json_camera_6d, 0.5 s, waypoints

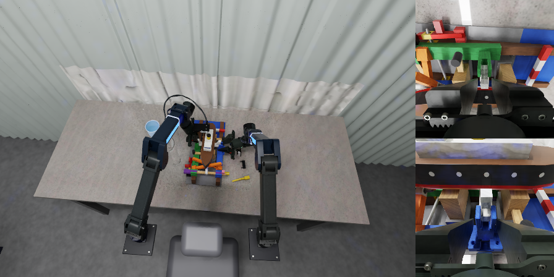R 67 46 1218, -87 21 45, 9 -82 56, 35. L -56 6 1178, 36 54 76, 7 -83 56, 23. Camera 1173, 0 -47 -88
{"right": {"position": [0.067, 0.046, 1.218], "rotation": [-0.489, -0.525, -0.696, 0.091, -0.825, 0.558], "gripper": 0.035}, "left": {"position": [-0.056, 0.006, 1.178], "rotation": [-0.929, 0.148, 0.339, 0.071, -0.827, 0.558], "gripper": 0.023}}

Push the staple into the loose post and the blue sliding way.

{"right": {"position": [0.093, 0.036, 1.197], "rotation": [-0.509, -0.518, -0.687, 0.096, -0.828, 0.553], "gripper": 0.036}, "left": {"position": [-0.086, -0.027, 1.124], "rotation": [-0.934, 0.244, 0.261, -0.065, -0.834, 0.549], "gripper": 0.024}}
